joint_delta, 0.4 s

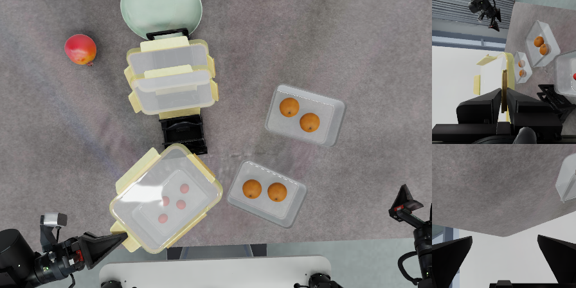R joints -38 65 50 -30 -12 5, 280 -471 177, 68 -26 -68, 52 82 21, 92. L joints 8 68 65 -57 73 -36, 253 170 287, 27 -93 -25, -18 21 -96, 8. Camera 447 -16 856, -4 0 -100, -3 -100 0

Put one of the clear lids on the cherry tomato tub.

L468494506454417471492
